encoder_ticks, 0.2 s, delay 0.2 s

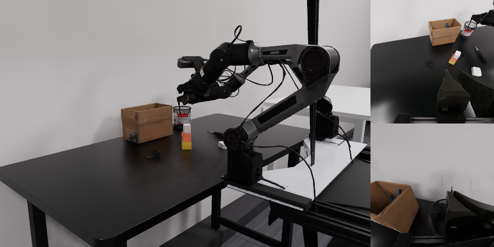R joints 24 128 -81 4 -32 6, 578 -66 137, 91 34 -22, 33 -94 -9, 8. L joints 4 39 -31 -21 41 30, 221 270 216, 73 -17 -66, -22 -97 0, 24. Camera -480 1046 392, 66 -72 -24, -73 -68 1
2321,3499,1124,2091,1688,2116,8,2090,2492,1696,1810,2515,2394,24

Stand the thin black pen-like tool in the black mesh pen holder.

2327,3506,1129,2096,1668,2108,0,2090,2492,1696,1810,2515,2394,24
